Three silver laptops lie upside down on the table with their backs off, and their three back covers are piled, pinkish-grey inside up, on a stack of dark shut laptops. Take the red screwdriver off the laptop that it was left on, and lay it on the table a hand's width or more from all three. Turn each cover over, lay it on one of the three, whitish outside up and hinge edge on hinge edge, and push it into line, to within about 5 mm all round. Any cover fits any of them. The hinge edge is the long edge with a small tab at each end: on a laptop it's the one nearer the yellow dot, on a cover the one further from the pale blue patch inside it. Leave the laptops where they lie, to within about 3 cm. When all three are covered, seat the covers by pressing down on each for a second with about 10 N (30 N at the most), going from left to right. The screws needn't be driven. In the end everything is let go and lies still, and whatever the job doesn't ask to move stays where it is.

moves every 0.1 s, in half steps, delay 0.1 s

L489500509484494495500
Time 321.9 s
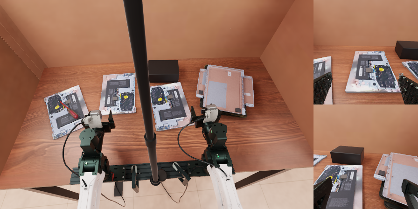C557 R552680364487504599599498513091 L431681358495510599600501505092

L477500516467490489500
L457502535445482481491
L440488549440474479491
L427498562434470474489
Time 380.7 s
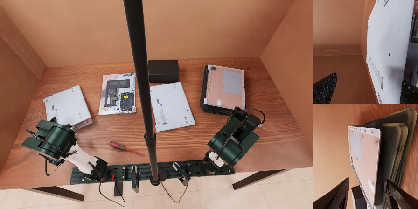C557 R602703369523537590492593464047 L370705355474528592515596475081

L493560493484482495500
L496554496489486493500
L498546496491490493500
L502540496493492491500
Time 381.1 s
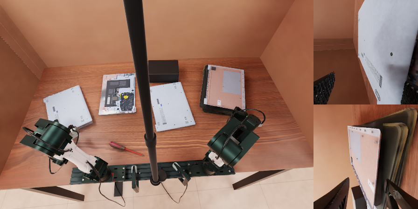C557 R602703369523537590492593464047 L369711354468533589517594471084

L502530496495494494500
L504526498495496494500
L498510496498496498500
L492498495500496502500
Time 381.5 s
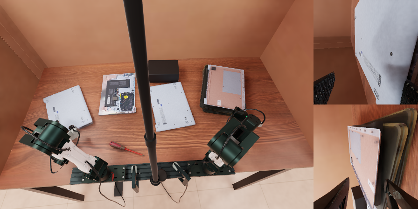C557 R602703369523537590492593464047 L368712354466534588517594470084

L494498496
L496498498
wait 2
L496500504
L493502509502500498500
L491504511
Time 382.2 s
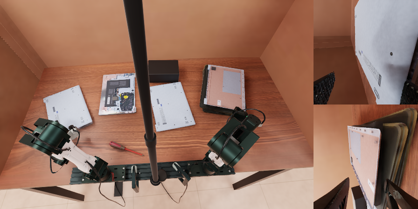C557 R602703369523537590492593464047 L368712354465534587516594470084

L489504513500500494500
L491506513500500494500
L491506511
L498506504
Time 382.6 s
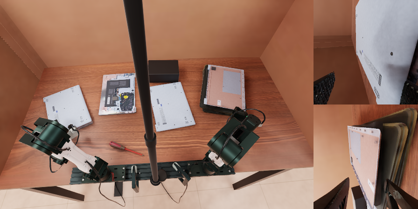C557 R602703369523537590492593464047 L367712355465534587517594470084

L502506498500500498500
L502506500
L502506500
L502508500
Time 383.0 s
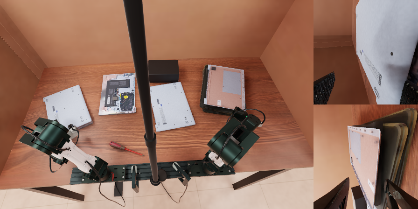C557 R602703369523537590492593464047 L367711355465533587516594471084

L502508498
L502508500
L502508500
L502508500
L502508500
L504508500
L504508500
L502508500
L502508500
L502508500
R503494506 L511514485499498494500
R509490511502502498500 L518520471497494492500
R512492519 L534522457495492488500
R516494525 L535514447495490488500
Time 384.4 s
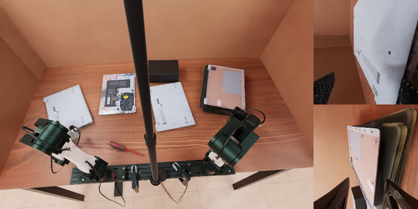C557 R603704369523537590492593464047 L371714351464537586522593469084

R517496532504502496500 L528488452499492492500
R517494540506500495500 L523468462500496494500
R513496537 L506444478504500502500
R509500531 L491430491505502510500
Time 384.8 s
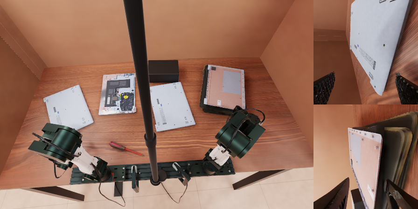C557 R605705372524535590493593465047 L373710345461539584526592470084

R508494523 L488452499503502508500
R508490519 L486468501503502506500
R499496508500500502500 L492492497502500502500
R492502501498498504500 L499504492500496500500
